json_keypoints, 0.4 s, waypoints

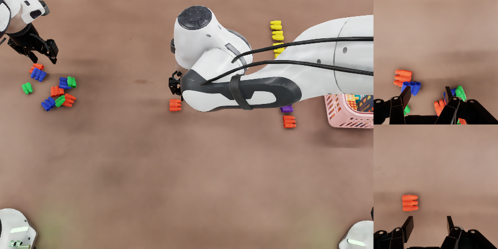R 419 -7 93, 1 0 -100, 3 -100 0, 62. L 552 498 77, -1 -3 -100, -8 -100 3, 65. Camera -2 0 892, 38 1 -93, 3 -100 0
{"right": {"points": [417.3, -6.4, 212.9, 417.5, 34.3, 92.8, 420.2, -47.5, 93.0]}, "left": {"points": [552.8, 501.8, 196.5, 548.6, 455.8, 78.0, 555.0, 540.0, 75.2]}}

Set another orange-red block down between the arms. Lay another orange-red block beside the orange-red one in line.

{"right": {"points": [425.1, 32.4, 191.3, 423.5, 73.5, 71.3, 426.6, -8.3, 71.2]}, "left": {"points": [568.0, 540.6, 192.2, 558.0, 498.9, 72.4, 576.9, 581.6, 72.0]}}
